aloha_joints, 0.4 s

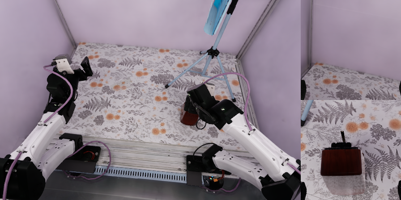R joints 40 51 49 -56 30 37, 221 -232 194, 67 -10 -74, -13 -99 2, 87. L joints -1 43 25 20 -8 -11, 321 323 293, 99 12 3, 11 -97 19, 93. Camera -182 -34 840, 53 3 -85, 9 -100 2
[-0.016, 0.756, 0.435, 0.352, -0.137, -0.186, 1.00, 0.706, 0.883, 0.848, -0.976, 0.532, 0.651, 0.93]

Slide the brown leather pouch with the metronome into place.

[-0.016, 0.756, 0.435, 0.352, -0.137, -0.186, 1.00, 0.632, 0.925, 0.757, -0.798, 0.450, 0.546, 0.93]
